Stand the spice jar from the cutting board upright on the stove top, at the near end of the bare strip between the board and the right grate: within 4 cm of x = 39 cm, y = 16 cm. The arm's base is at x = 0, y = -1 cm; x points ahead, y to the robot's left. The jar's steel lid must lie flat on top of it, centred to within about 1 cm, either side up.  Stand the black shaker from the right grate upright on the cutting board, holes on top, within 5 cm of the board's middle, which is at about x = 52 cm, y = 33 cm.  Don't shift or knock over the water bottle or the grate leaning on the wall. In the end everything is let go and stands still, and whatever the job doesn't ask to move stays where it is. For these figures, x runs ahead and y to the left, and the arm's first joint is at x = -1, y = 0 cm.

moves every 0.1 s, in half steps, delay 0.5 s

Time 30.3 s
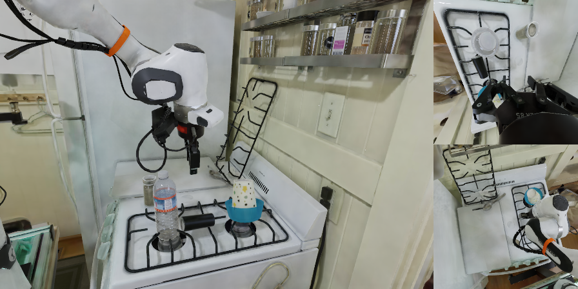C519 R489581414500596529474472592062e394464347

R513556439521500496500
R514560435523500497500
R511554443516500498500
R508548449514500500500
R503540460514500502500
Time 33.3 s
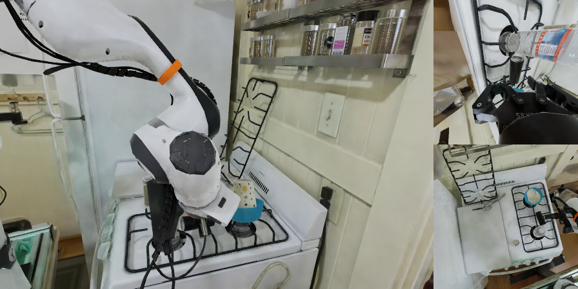C519 R496602385501579561471442576062e411468345

R499532524
R503532523
R504526517
R505524513494502497500
R505522513494502497500
R505524513494502497500
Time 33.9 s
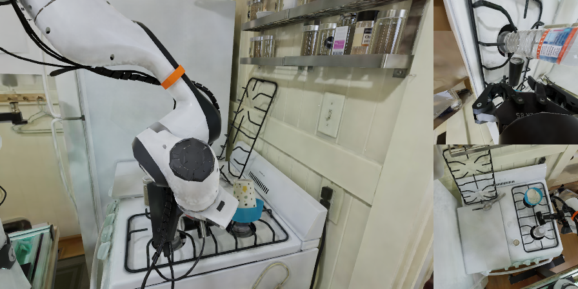C519 R495605388500578563472440574062e414469346

R505522511492502497500
R505522511492500497500
R505520511492500497500
R505516509494500497500
R504514504494502497500
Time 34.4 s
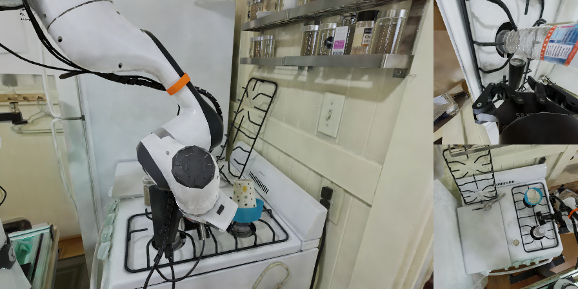C519 R495608391500577564472439574062e416470348

R504510502494502497500
R502510500494502497500
R504508500492502497460
R502508500492500497460
R500506502494500497460
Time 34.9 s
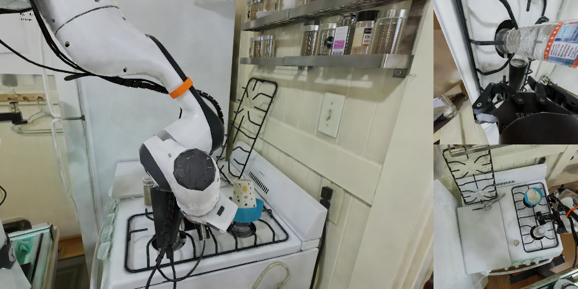C519 R496610393499577563472439574062e418471349

R498506502496500500460
R498504500498502500461
R496504498498502502461
R496504498500502502461
R496504498
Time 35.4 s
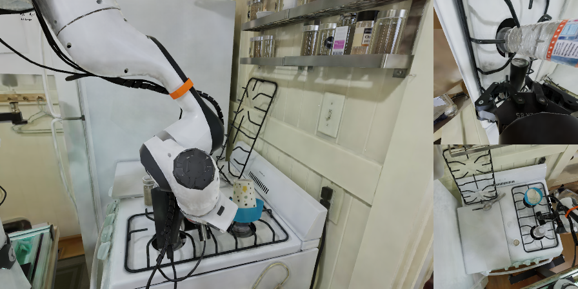C519 R496611393501579562471441575040e418471349

R496504498
R496504498
R496504498
R496504498
R496504498
R496504498
R496504498
R496504498
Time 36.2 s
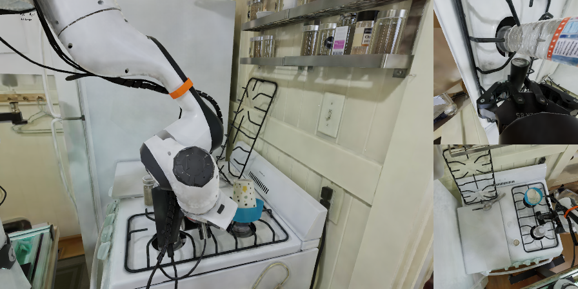C519 R496611393501579562471441576040e418471350

R496504498
R496504498
R496504498
R496502498
R496502498
R496502498
R496502498
R496502498
R506482499499502506490
R518460500499504512490
R517430526499508524490
R516404552502512534490
R507392577504514537490
R499392593504514535490
R490402589505512529490
R484410589505512529490
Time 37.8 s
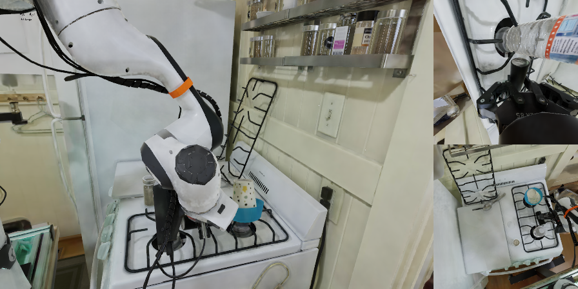C519 R496611393498580560478441578040e418471350

R480414588504514531490
R482418581505512529490
R480420582504512531490
R476422586504512533490
R479428578504510531490
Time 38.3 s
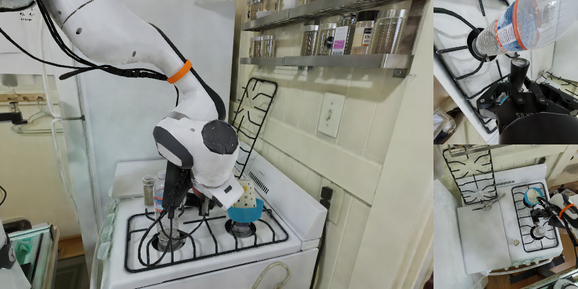C519 R494600406486578560501439579040e416470351

R476436582504512531490
R476442588504512535490
R481448578504512531490
R480454586506512533490
R477460592508514535490
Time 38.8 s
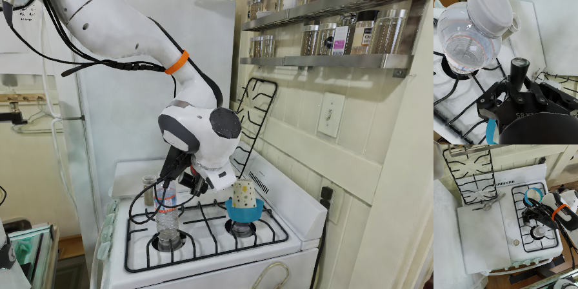C519 R488594420476574563522441578040e415470353

R482462582508512531490
R480468588508514531490
R477470592508514535490
R482468584508512531490
R480472588508512533490
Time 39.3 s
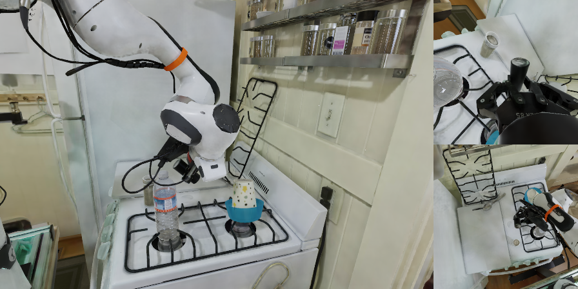C519 R482592431468570564538448576040e415471355

R477476592508514535490
R480474584508512531490
R478478588508512533490
R475478592508514535490
R480476586508512531490
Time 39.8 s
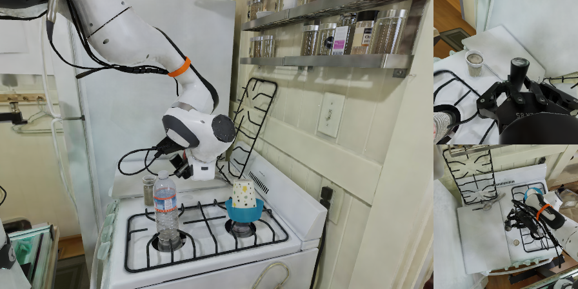C519 R474594445460562568557459571040e419474360

R477478590508514533490
R477478594508514535490
R482474586508512531490
R482478588510512531490
R484476587510514531490
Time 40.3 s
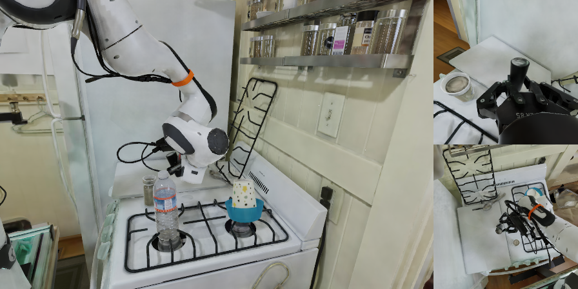C519 R466598458455553572571473564040e424478366

R488476583511512529490
R494480572511510527490
R503482561509510523490
R510480550510508521490
R515472542510506515490
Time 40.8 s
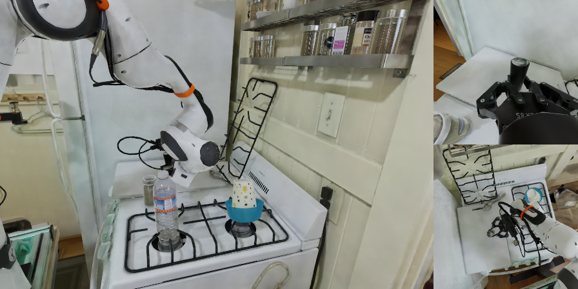C519 R458603469453544576581488557040e428483371

R518468536511504509490
R519474530511502507490
R517480526509502505490
R517482524510502503490
R518488522508500503490
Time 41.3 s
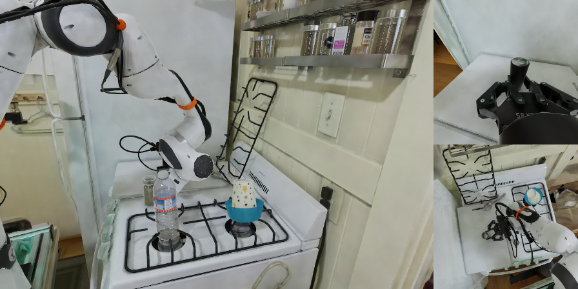C519 R455608476452538579586500552040e432487375

R518494522508500501490
R518496522506500501490
R518496520506500499490
R518496520
R518496520
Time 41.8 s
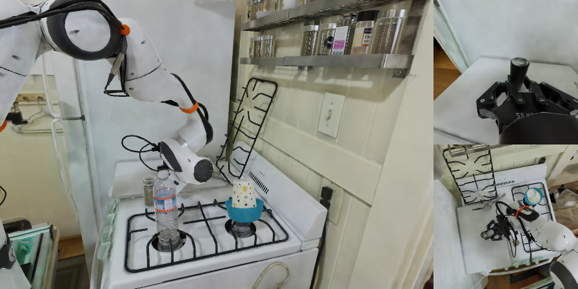C519 R455608477452535581587503550040e433489375

R518496520
R518496520
R518496520
R518496520
R518496520
R518496520
R518496520
R518496520
R518496520
R518496520
R509498509502500498490
R500500500500500500490
R500500500500500500527
R500500500500500500527
R500500500500500500527
R502492504502500500520
R509478511504500496511
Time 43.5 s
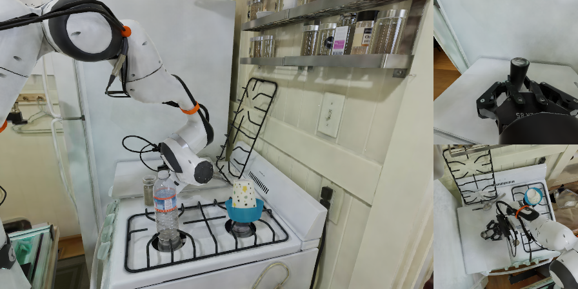C519 R455608477452534581587503550040e434489376

R513470512504500496500
R511470511504500496500
R507474509
R502482504
R498492502
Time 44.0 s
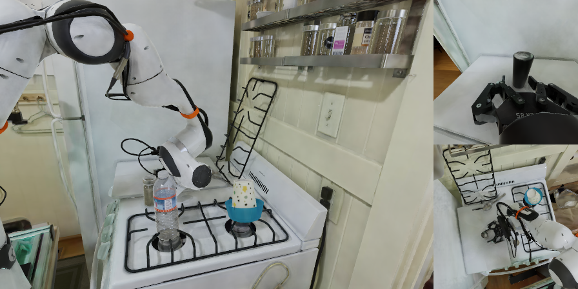C519 R453611476452535580587506549066e434490376

R496498498
R496502498
R496502498
R502478486
R509456477
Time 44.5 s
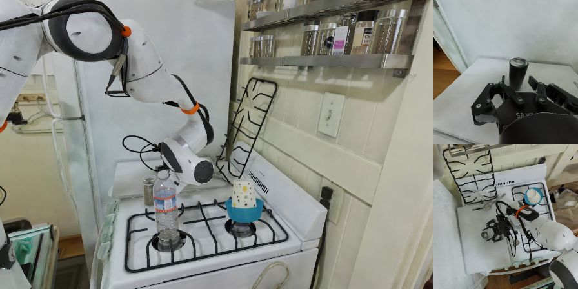C519 R455608477453534581587503550067e433489375

R516426464
R522404452
R518410450
R512424453
R502454464
R495480473
R492496479
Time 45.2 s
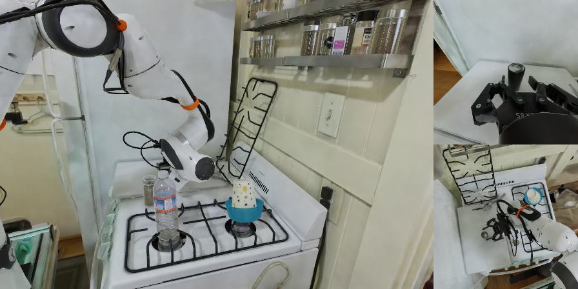C519 R457600476453533582587503549067e431486373

R494504483
R496504483
R498502486
R499500488
R501498492
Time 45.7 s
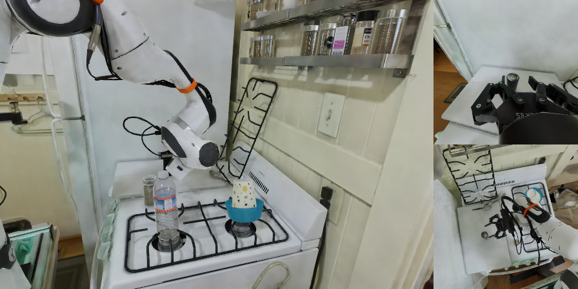C519 R459590472454533582588503548067e426480368

R500498496
hold
hold
hold
hold
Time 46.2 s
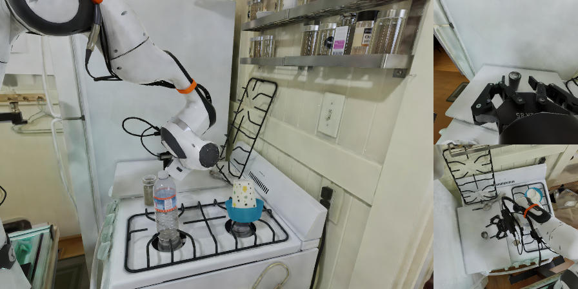C519 R459591470452534581587504549067e426480368

hold
hold
hold
hold
hold
